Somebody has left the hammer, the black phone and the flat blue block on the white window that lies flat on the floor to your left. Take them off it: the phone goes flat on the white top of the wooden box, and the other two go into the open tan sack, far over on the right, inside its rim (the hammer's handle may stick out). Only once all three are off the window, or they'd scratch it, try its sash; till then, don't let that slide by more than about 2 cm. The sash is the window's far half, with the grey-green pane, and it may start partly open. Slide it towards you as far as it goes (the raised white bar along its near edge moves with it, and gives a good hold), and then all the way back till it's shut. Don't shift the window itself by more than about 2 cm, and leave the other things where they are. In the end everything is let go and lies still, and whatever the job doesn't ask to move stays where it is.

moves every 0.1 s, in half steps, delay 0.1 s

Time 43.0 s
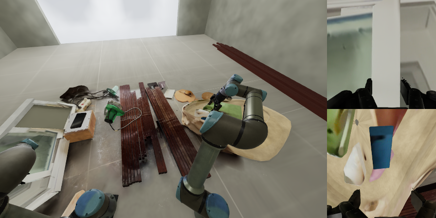C545 R602688437466594500501500400084 L278725312500600500524500403049

L514498452
L508500469
L503500486
L503500486
L502500489
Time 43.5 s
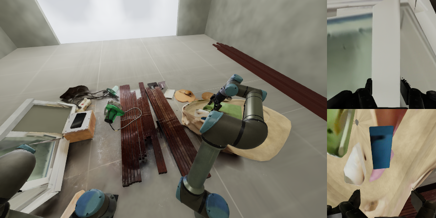C545 R602688437466594500501500400084 L281725303500600500524500403049

L502500489
L501500491
L502500493
L500500496
L500500496
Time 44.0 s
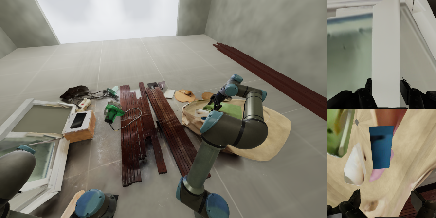C545 R602688437466594500501500400084 L281725302500600500524500403049

L500500496
L500500496
L500500496
L500500496
L500500496
L500500496
L500500496
L500500496
L500500496
L498500501
L496500506
L494500513
L492502520
L490502531
L487500539
L484500553
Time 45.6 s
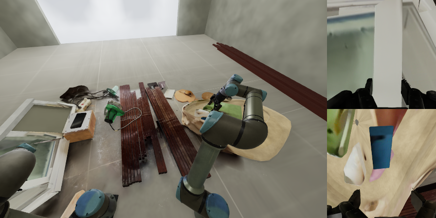C545 R602688437466594500501500400084 L280725305500600500524500403049

L481500563
L472500590
L465500607
L459500624
L459500624
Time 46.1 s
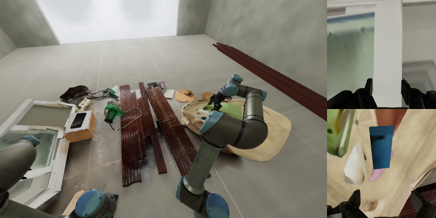C545 R602688437466594500501500400084 L274725324500600500524500403049

L460500626
L460500626
L460500626
L458500627
L458502627
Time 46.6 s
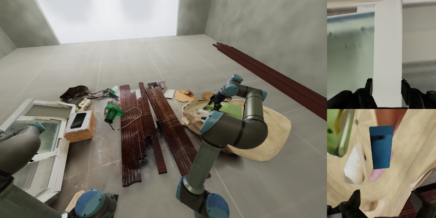C545 R602688437466594500501500400084 L265725352500600500524500403049

L458500629
L461502624
L461500619
L470502597
L476500577
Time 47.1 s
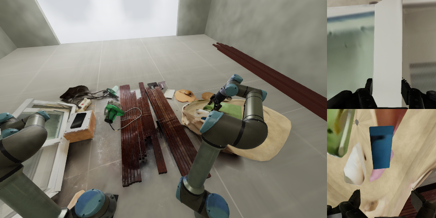C545 R602688437466594500501500400084 L257724377500600500524500403049

L486502544
L492502529
L498502511
L496502512
L497502510
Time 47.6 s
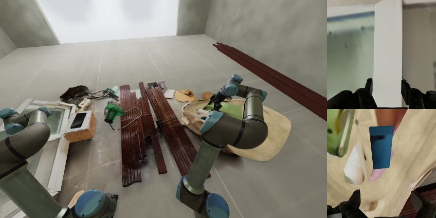C545 R602688437466594500501500400084 L253724388500600500524500403049

L498502507
L498502507
L498502507
L498502507
L498502505
L498502505
L498502507
L498502507
L498502505
L498502505
L498502505
L498502507
L498502507
L498502505
L498500505503500501531
L498500505503500501531
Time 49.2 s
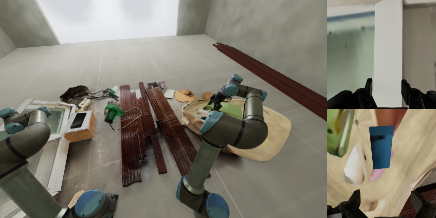C545 R602688437466594500501500400084 L253724388500600499524499403050

L498498505502500499530
L501498502500500500519
L500478500500500500506
L502460499
L505422496
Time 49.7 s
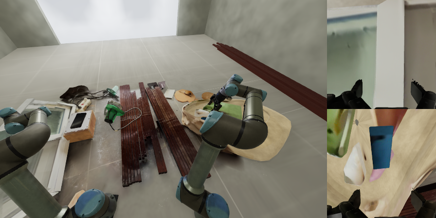C545 R602688437466594500501500400084 L253724389500600500524500403080

L509404495
L515394490
L521398488
L518418487
L514434491
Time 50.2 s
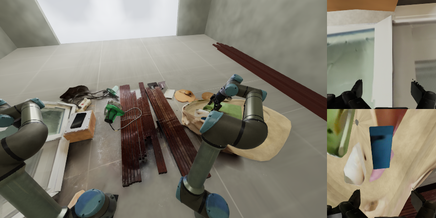C545 R602688437466594500501500400084 L256704388500600500524500403080

L507466495
L504484499
hold
hold
hold
